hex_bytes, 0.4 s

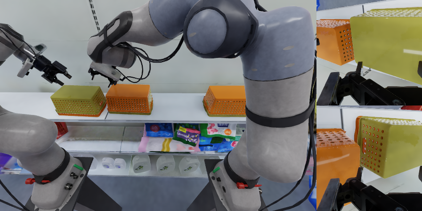R -334 423 629, -56 83 5, -83 -56 0, 88. L -536 423 648, 57 82 1, -82 57 7, 88. Camera 643, -1 69 72, 100 1 0

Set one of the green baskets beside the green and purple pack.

82292B9148317F68060008239657537E48037FE000
